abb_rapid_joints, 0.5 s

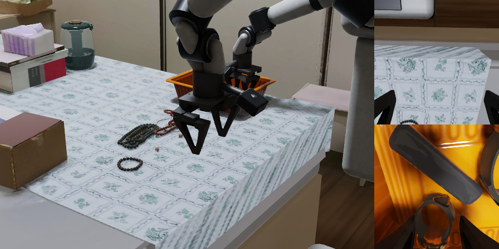R joints -48 43 -58 -65 -11 17 -62, 504 -330 24, 0 -1 -100, 99 -13 0, 44. L joints -36 113 -49 -147 -53 -48 -39, 213 271 176, -2 -1 -100, -4 100 -1, 89. Camera -327 1080 616, 54 -74 -39, -81 -59 0
T_ROB_R: MoveAbsJ [-48.0,42.7,-57.9,-64.7,-11.1,17.2,-61.7], vmax, fine, tool0;
T_ROB_R: g_MoveTo 43.7;
T_ROB_L: MoveAbsJ [-35.6,113.3,-48.9,-147.0,-53.3,-47.9,-38.9], vmax, fine, tool0;
T_ROB_L: g_MoveTo 89.0;

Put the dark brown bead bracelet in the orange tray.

T_ROB_R: MoveAbsJ [-50.7,45.4,-60.0,-69.7,-8.8,19.8,-62.9], vmax, fine, tool0;
T_ROB_R: g_MoveTo 44.1;
T_ROB_L: g_MoveTo 88.8;
